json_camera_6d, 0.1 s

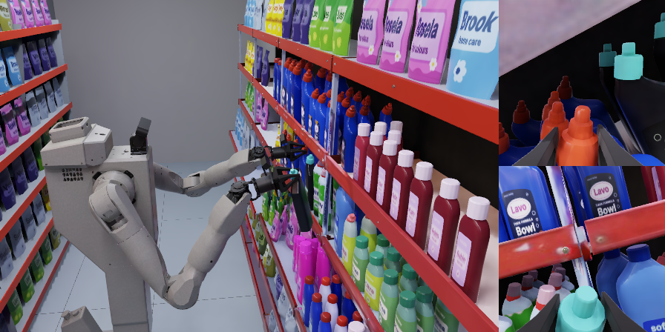R 168 28 1572, 94 -33 -12, 10 58 -81, 34. L 255 -77 2040, 99 -13 -11, 2 75 -66, 31. Base. Camera 811, 0 -94 -34
{"right": {"position": [0.168, 0.028, 1.572], "rotation": [-0.333, -0.746, -0.576, 0.104, 0.578, -0.809], "gripper": 0.034}, "left": {"position": [0.255, -0.077, 2.040], "rotation": [-0.166, -0.644, -0.746, 0.025, 0.754, -0.656], "gripper": 0.031}, "base": [0.000, 0.000, 0.000]}

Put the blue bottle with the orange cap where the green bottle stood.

{"right": {"position": [0.168, 0.028, 1.573], "rotation": [-0.335, -0.746, -0.576, 0.103, 0.578, -0.809], "gripper": 0.000}, "left": {"position": [0.253, -0.075, 2.042], "rotation": [-0.180, -0.643, -0.744, 0.037, 0.752, -0.659], "gripper": 0.000}, "base": [0.000, 0.000, 0.000]}
